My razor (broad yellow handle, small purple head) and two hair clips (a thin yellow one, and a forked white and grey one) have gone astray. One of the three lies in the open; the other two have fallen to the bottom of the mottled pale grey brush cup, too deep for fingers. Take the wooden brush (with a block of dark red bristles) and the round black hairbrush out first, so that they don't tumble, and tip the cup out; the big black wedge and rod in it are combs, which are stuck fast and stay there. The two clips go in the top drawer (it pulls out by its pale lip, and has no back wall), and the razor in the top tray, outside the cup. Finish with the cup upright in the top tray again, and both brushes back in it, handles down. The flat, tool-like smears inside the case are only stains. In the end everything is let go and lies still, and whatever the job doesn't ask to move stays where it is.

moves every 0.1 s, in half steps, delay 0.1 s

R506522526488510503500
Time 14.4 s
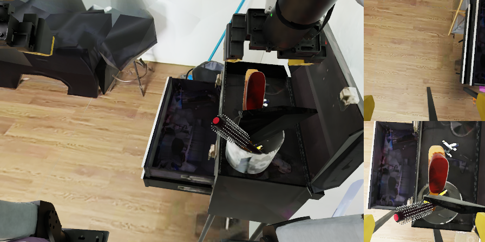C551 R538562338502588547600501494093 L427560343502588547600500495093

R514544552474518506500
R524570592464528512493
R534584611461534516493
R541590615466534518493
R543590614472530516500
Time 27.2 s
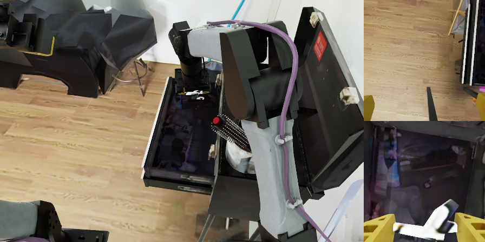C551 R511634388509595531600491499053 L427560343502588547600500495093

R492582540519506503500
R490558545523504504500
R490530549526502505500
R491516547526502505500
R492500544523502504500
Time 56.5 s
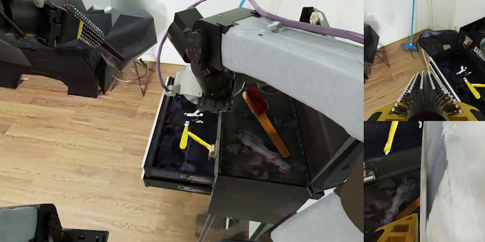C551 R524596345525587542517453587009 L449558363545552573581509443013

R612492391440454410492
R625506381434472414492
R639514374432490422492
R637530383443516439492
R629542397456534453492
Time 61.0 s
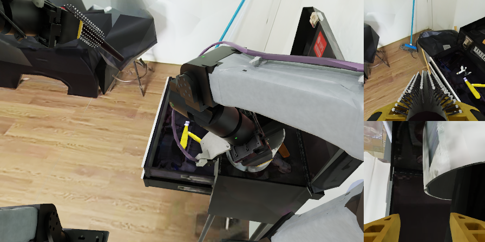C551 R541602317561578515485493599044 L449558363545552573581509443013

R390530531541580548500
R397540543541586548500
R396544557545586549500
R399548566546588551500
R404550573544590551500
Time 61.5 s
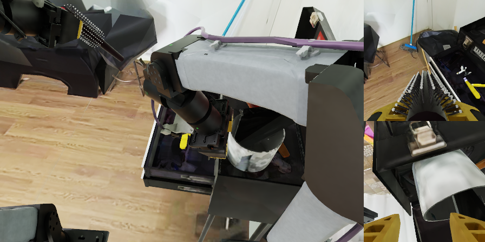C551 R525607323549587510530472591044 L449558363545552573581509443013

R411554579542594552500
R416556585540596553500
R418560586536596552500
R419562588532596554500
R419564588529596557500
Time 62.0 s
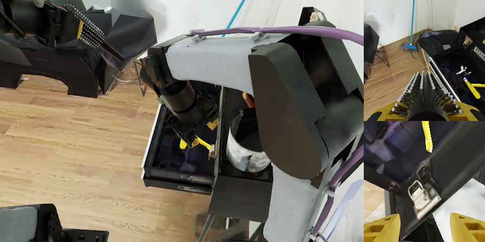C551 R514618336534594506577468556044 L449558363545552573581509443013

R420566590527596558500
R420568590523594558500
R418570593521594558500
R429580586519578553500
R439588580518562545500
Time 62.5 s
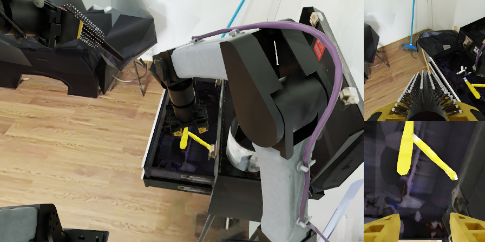C551 R508632348514599503599486503044 L449558363545552573581509443013

R454582553510538530500
R471578524503520518500
R478552509501510514500
R478530509503508512500
R475512514505506513500
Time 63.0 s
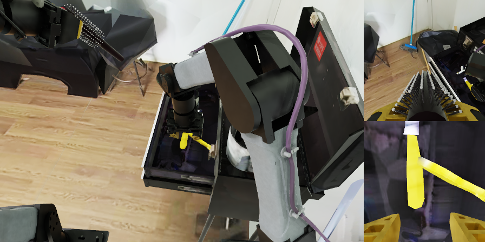C551 R505645353506600503599494485044 L449558363545552573581509443013

R476510516505506513500
R477510513504506511500
R479510513504506511500
R482508509504504509500
R487506505500502506500
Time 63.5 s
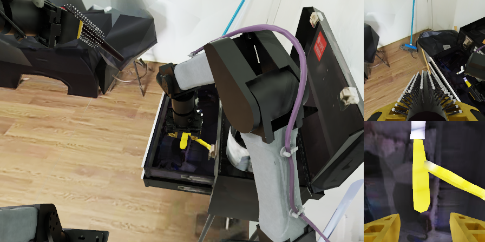C551 R504646354503600504599497483044 L449558363545552573581509443013

R493504503
R497504499
hold
R499496503
R499496503
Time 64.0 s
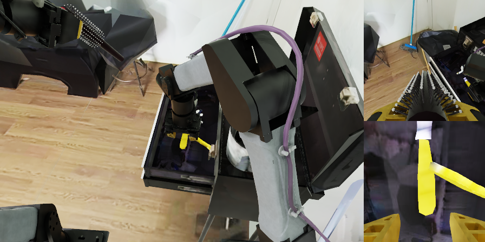C551 R503647354501600504598500482044 L449558363545552573581509443013

R501496502
R499496503
R499496503
R499496503
R499496503
R499496503
R496512506505500502500
R491528510508498503500
R493542505505498502500
R499554492
R505554481495498498500
R509546479494498496500
R505530485
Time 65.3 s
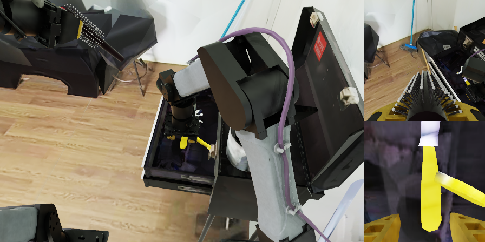C551 R502653355500600506598501482044 L449558363545552573581509443013

R503522486
R503516486
R506516487
R507516484
R507516484
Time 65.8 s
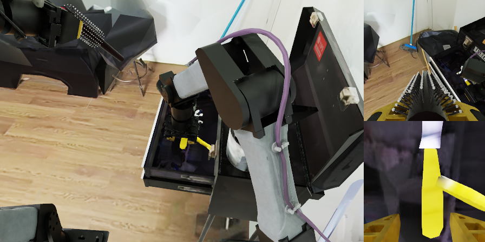C551 R502654356500600507598501482044 L449558363545552573581509443013

R506514487
R503508492
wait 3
R501500497
R502496499
R502496499500500500495
R500496500500500500495
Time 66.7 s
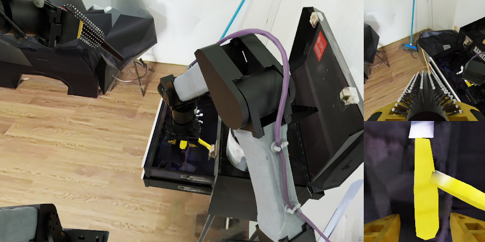C551 R503656354501600505598500482043 L449558363545552573581509443013

R500496500500500500490
R500498500500500500490
R499496503500500500490
R499496503500500500490
R499496503500500500490
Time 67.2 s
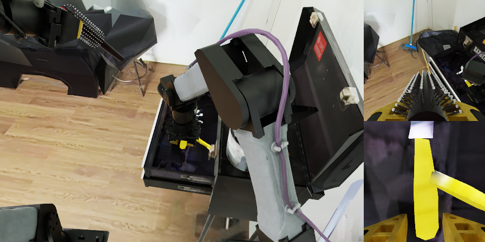C551 R503656354501600505598500482028 L449558363545552573581509443013

R499496503500500500490
R499496503500500500490
R499498503500500500491
R498498501500500500492
R498498501500500500495
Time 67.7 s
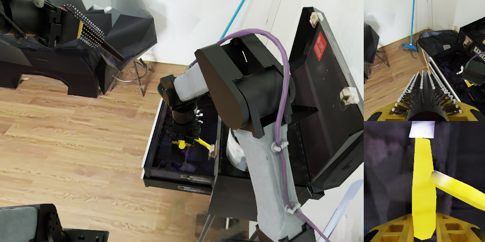C551 R503656354501600505598500482016 L449558363545552573581509443013

R499498503500500500495
R493484494495500498505
R490470487492500497500
R490432485490498496500
R491400482490496497500
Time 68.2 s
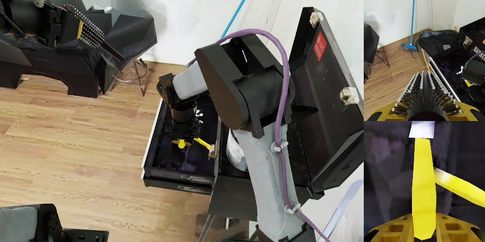C551 R502654353502600503598499483016 L449558363545552573581509443013

R515366494492486501500
R535340506492476507500
R563324524497468514500
R591324539500466517500
R617344540505466517500
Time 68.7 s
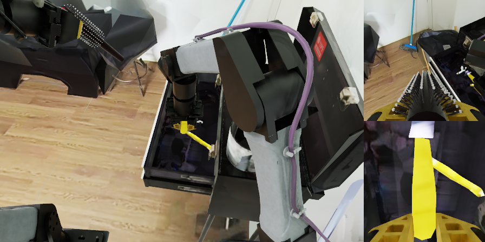C551 R506634357500600499600500493016 L449558363545552573581509443013

R624360537507464519500
R628396524509466518500
R628424520510470520500
R616472505507472517500
R601504499504472516500
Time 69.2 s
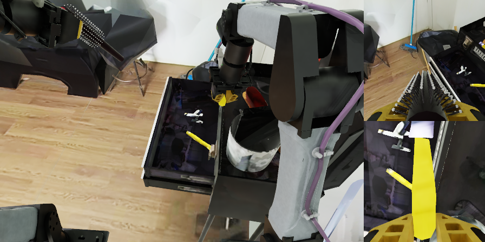C551 R530618366492600502600508504016 L449558363545552573581509443013

R561538497504478511500
R531568496504484509500
R507582501505490507500
R498586505505494507500
R495572504502496506500
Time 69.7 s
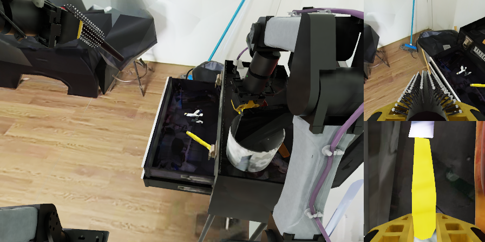C551 R546626363488599498599512511016 L449558363545552573581509443013

R494556502502498506500
R494530507505498507500
R497516508507498506500
R497508508505498507500
R496506506504498505500
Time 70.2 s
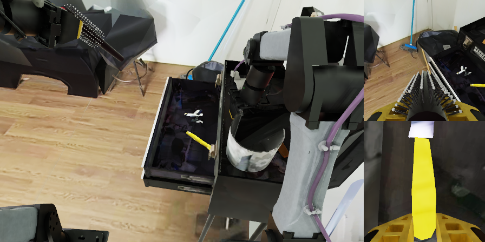C551 R545635363487599497598513513016 L449558363545552573581509443013

R496506501
R496506501
R498506501
hold
hold
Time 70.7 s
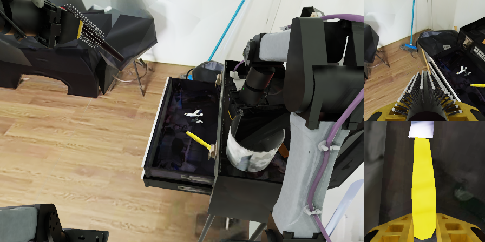C551 R545636363486599498598514514016 L449558363545552573581509443013

hold
hold
hold
hold
hold
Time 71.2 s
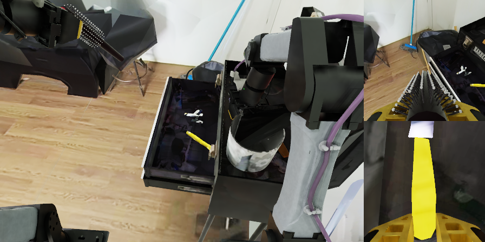C551 R545636363485599498598515514016 L449558363545552573581509443013

hold
R499500498498500501523
R500500500500500500523
R500500500500500500514
hold
hold
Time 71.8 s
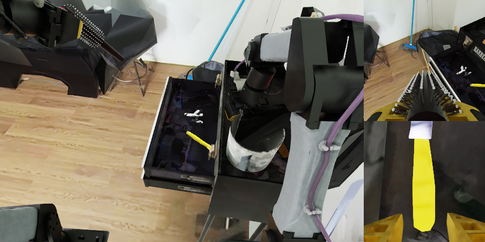C551 R545636363485599498598515514038 L449558363545552573581509443013

hold
R499468487494500500500
R499438475487500501500
R509414479485498495506
R519398494490496491506
R532410515490492485509
R542434524485490478507
R547466531481488475510
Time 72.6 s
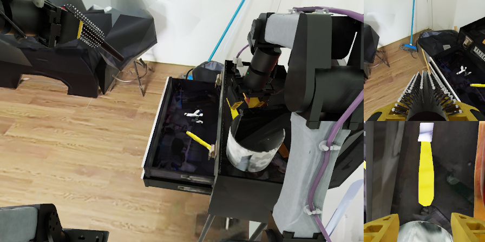C551 R546623366486599496598514515047 L449558363545552573581509443013

R550492528476486473506
R549498521477486475500
R549494526482488477500
R546492525486490482500
R542494524490490485500
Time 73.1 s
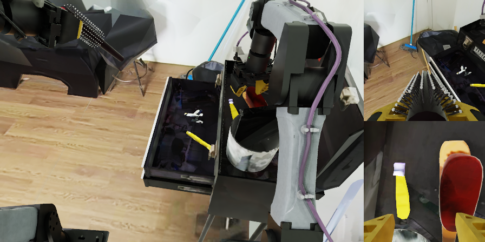C551 R552623378496599490598506520055 L449558363545552573581509443013

R536506526494492490500
R530514527497494493500
R522508511495496493500
R516500496493498492500
R510492481491498493500
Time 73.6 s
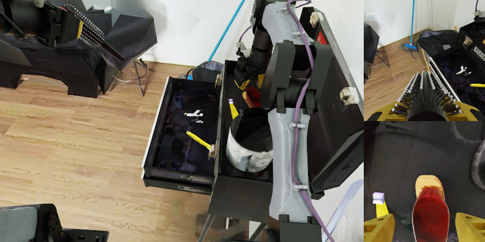C551 R557627389499600494597503524055 L449558363545552573581509443013

R508488477491498493500
R508488477491498493500
R509488479491498493500
R507488480491498493500
R505490481491498495500
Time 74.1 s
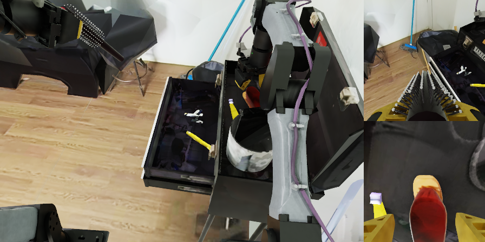C551 R558626389500600494597501524055 L449558363545552573581509443013

R501496476488500498500
R498500473487500499500
R495502472487500501500
R495500472486500501500
R495502472486500501500
